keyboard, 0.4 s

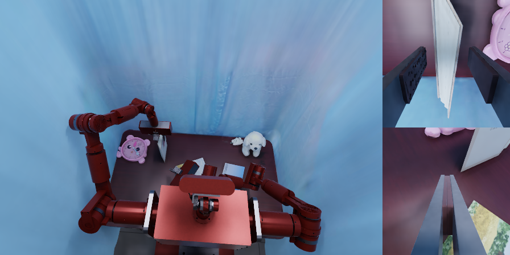R -100 1120 446, -59 65 48, 55 -11 83, 0. L -171 1035 605, 4 100 8, -100 3 7, 43. Camera 1222, 1 83 55, 100 -1 0

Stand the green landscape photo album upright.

L> d5 r22 x1
